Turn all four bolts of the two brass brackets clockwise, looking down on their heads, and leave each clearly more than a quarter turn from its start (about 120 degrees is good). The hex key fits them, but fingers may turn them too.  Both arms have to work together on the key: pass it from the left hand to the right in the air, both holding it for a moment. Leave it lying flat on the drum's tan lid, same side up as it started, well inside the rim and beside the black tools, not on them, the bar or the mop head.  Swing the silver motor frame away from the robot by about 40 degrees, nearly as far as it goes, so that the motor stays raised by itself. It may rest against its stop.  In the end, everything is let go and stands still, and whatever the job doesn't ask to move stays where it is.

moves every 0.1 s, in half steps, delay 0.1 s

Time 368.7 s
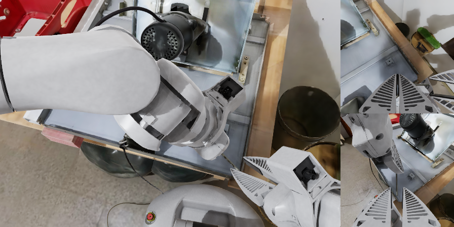C563 R522637286461577551579499562028e621595213 L513643304528594521564498423004e425523257

R498504502
hold
hold
hold
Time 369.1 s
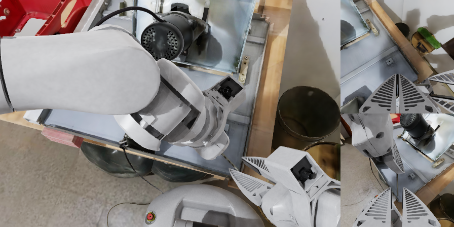C563 R521637286461577551579499562028e621596214 L513643304528594521564498423004e425523257

hold
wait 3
R495508505
R492516510
R489518508
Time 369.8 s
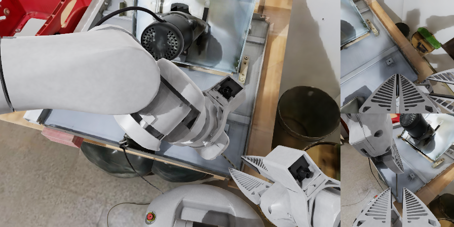C563 R521638287462577551579498562028e620597214 L513643304528594521564498423004e425523257

R492512503
R494510503
R495510505e500494502
R494512503e500492502
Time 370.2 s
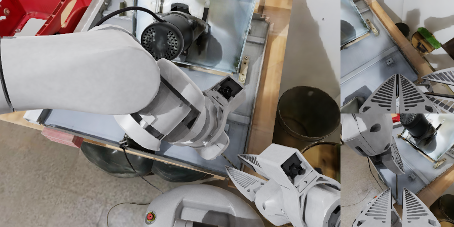C563 R520641288462577551579499562028e619599216 L513643304528594521564498423004e425523257

R495500507
R494506503
R492508503
R496506503
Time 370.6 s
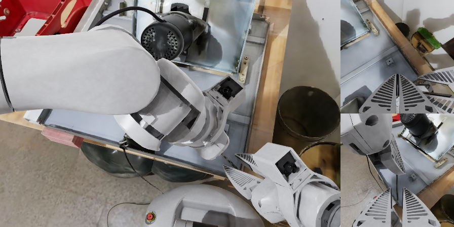C563 R519643289462577551579498562028e619598217 L513643304528594521564498423004e425523257

R498504498498500500471e500490502
R500502498498500500471e502490500
R501492504502500500489
R498496500
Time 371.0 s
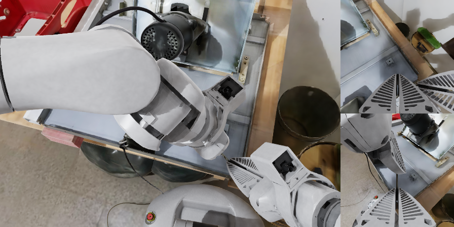C563 R518644290462578550579499562004e619598217 L513643304528594521563499423004e425523257

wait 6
L500500500500500500515
L500500500500500500515
L500500500500500500513
hold
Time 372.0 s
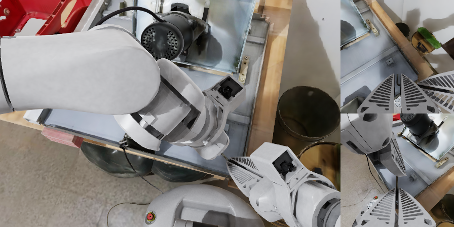C563 R518643290462577551579499562004e619598217 L513643304528594521563499423016e425522257

hold
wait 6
L486476502
L474454505
L453454508500500500540
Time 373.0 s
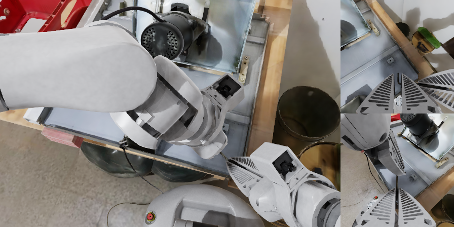C563 R518643290462577551579499562004e619598217 L511640304527594521563499423017e423522255

L439464509500500500540
L449478509500498500526
R528506511500506500496 L448488505500498498508
R555510523500512500496e517488456 L436492505
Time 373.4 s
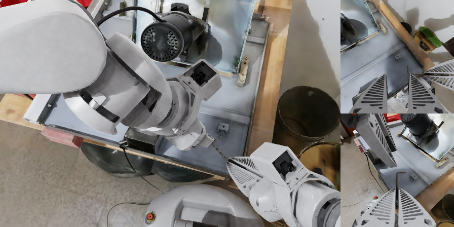C563 R518643290462577551579499562004e619598217 L502635306527594521564499423057e416521252

R574518529498518498496 L428492505
R550514520498514498496 L454494502e452522492
R548514520498512500496 L453496500e454526492
R561516526500516500496 L438498503
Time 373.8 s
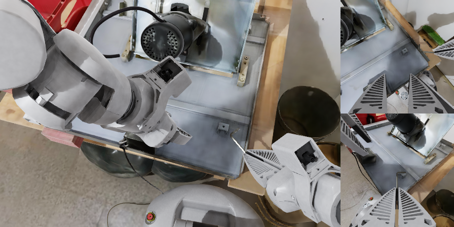C563 R529645294466577554584498555004e622596209 L489633308527594522564499423059e404526248

R574516529500520500496 L428496505
R548510518498512500496 L456496502
R548510520498512500496 L483498497
R561514526500516500496 L497500496
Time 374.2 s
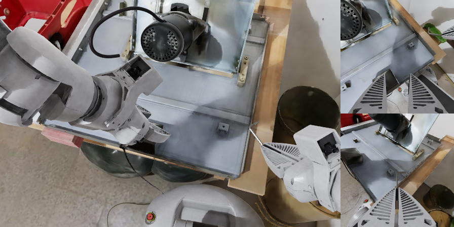C563 R540647299471577557589499546004e623595202 L479633309527594521564499423059e396530246

R572516530500518500496
R548516516498512500496 Le508486490
R546532506494512501496 Le510482490
R560528516496514501496 L503490504
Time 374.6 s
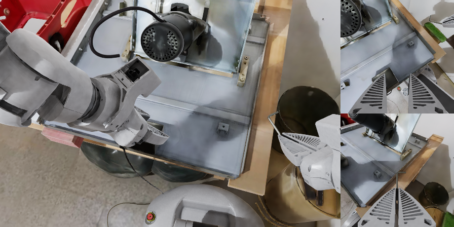C563 R550646305477576561593498538004e624596199 L478634308527594520564498423059e396530245

R572538518494518501496 L502494502
R545538504494512501496
R546532506494510501496
R562528515496514501496
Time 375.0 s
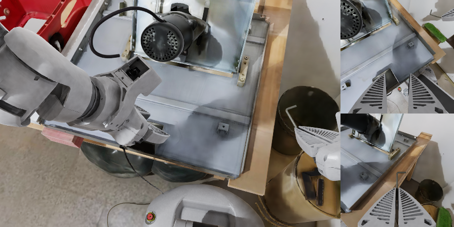C563 R560648309481576562595499530004e623599196 L478633309527594521564499423059e397528244

R573524524498518498496 Le509486492
R545528510496512499496e494530503 Le510484490
R545520514498512500496e493534507 L502494502
R554526517498514502496
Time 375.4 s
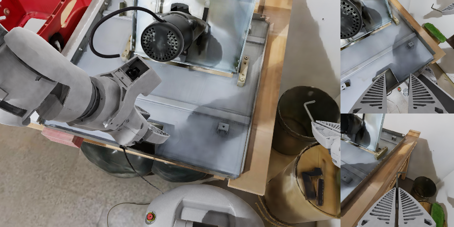C563 R572651313488577563598499520004e623602196 L478633308527594521564498423059e398527243

R568534518496516501496
R567532521498518500496e489542508
R567534521498520500496e486554511
R555544511496518503496 Le509488494
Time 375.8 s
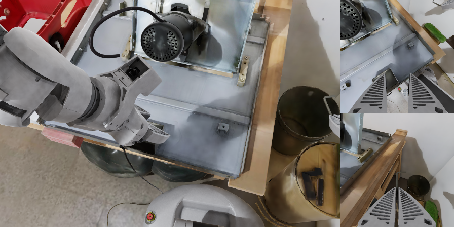C563 R584654318495576565600499510004e621607196 L478633309527594521564499423059e398526243

R554544509498516500496 Le511486492
R559546510498516500496e487542496 L501496504
R548544508498514502496e484546501
R543556501498508502496
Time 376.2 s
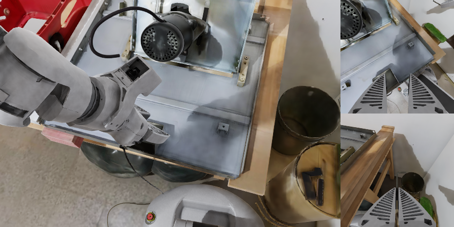C563 R597662322502577564600500497004e619615196 L478633309527594521564499423059e399525242

R544562496
R539564491
R534566488e485536484 Le509488494
R536570487e483540483 Le511488492
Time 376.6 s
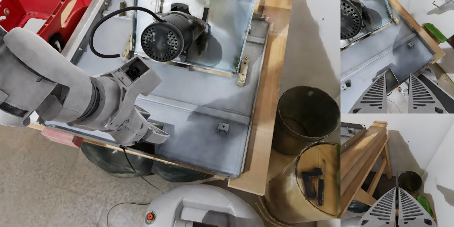C563 R606671322504576565600500494004e617620193 L478633308528594521564498423059e400524242

R529578483496502501496 L502494502
R527576481
R527572483
R527576481498504502496
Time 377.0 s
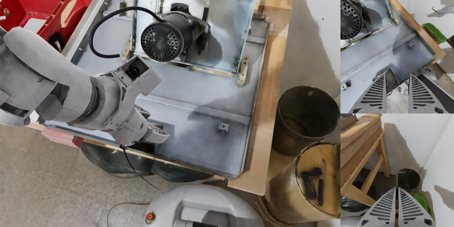C563 R613684320504577564600499494004e615626189 L478633309527594521564499423059e401523241

R518552485e487524486
R516552487e485524486
R520564484
R525576479 Le509490494
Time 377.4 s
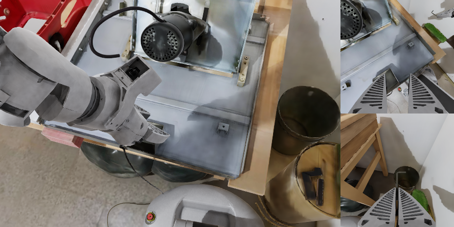C563 R617693319505577564600500493004e613630186 L478633309527594521564499423059e401523241

R516554485 Le509488494
R512554488498502500496 L501496504
R516566489
R520578484498502500496
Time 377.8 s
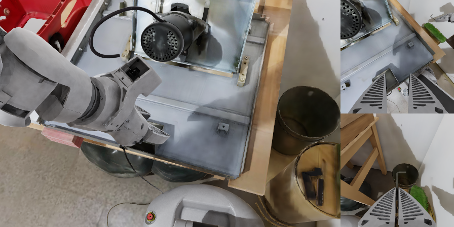C563 R621705316505577564600500492004e611632182 L478633308528594521564498423059e402522240

R512550490
R509550494500504500496e483524497
R509564494e477532498
R507576493
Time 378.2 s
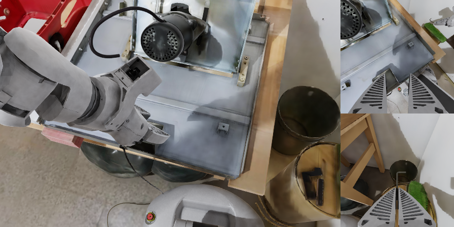C563 R624715315507577563600499491004e609635181 L478633308527594521564499423059e402522240

R506546499
R505544503500504500496
R505560503 Le507492495
R504568501 Le509490494
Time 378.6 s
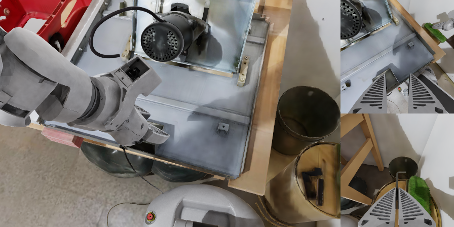C563 R625729313507578563599500489004e605640182 L478633308528594521564498423059e402522240

R505544505
R503536506502502502496
R501536504
R500536500
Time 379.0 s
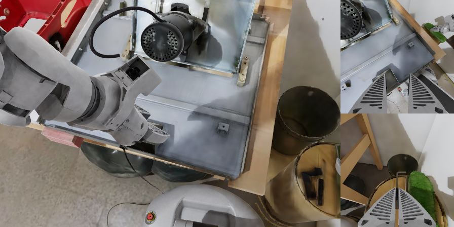C563 R626739314508577563599500488004e602644184 L478633309528594521564499423059e403520240

R500528502500502500496
R500524502
R500520502
R500516502
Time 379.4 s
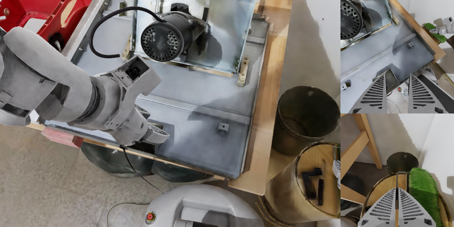C563 R627744313508578563599500487004e599646185 L478633309528594521564499423059e403520239

R498512502
R498512502
R498512500
R498512500
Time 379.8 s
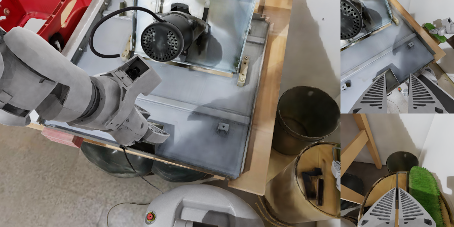C563 R627746314508578563599501487004e598647186 L478633309528594521564499423059e403520239

R498512500
R498508500
hold
hold
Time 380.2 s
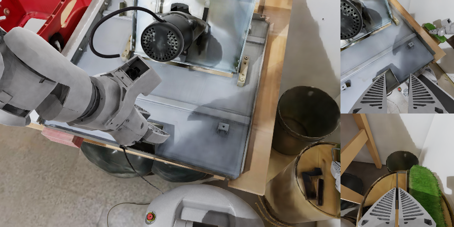C563 R627748314508578563599501487004e598648187 L478633309528594521564499423059e403520239

hold
hold
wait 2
R502516500502496498496
R504530499502492498496
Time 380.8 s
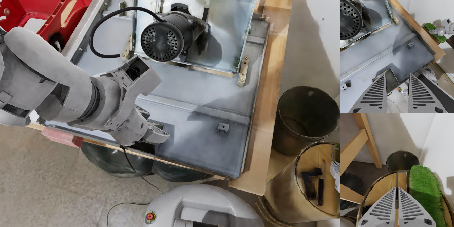C563 R627749314508577563599500488004e597648187 L478633309527594521564499423059e403520239

R504530501502492500496
R505516505
R503512504
R500514502
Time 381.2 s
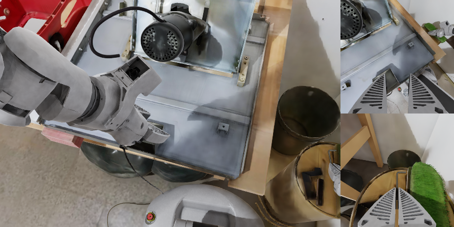C563 R627754313506577564600499492004e596649189 L478633309527594521564499423059e403520239

R500514500
R500512502502498500496
R500510502
R502510502
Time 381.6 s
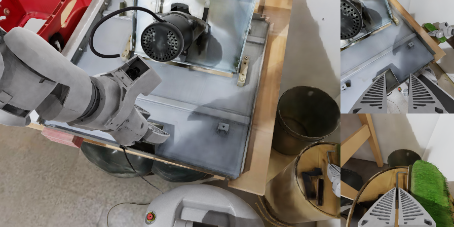C563 R627757313505576564600499493004e595650190 L478633309528594521564499423059e403520239

R500510502
R500508500
hold
hold
